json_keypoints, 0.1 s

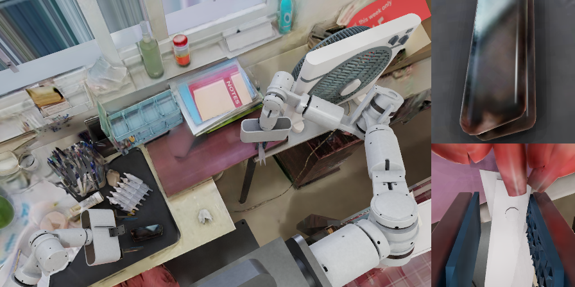R 420 -375 67, 0 0 -100, -38 -92 0, 20. L 333 153 69, -11 -61 -79, -98 18 0, 93. Camera 62 -8 1217, 35 -18 -92, -45 -89 0
{"right": {"points": [420.6, -374.5, 187.0, 428.2, -356.2, 67.0, 412.8, -393.1, 67.0]}, "left": {"points": [346.7, 225.3, 163.9, 277.6, 162.9, 69.3, 389.1, 142.3, 69.4]}}

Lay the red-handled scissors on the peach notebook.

{"right": {"points": [420.5, -374.6, 186.8, 426.0, -361.2, 66.8, 414.7, -388.4, 66.8]}, "left": {"points": [346.6, 225.2, 163.9, 277.5, 162.7, 69.4, 389.1, 142.2, 69.5]}}
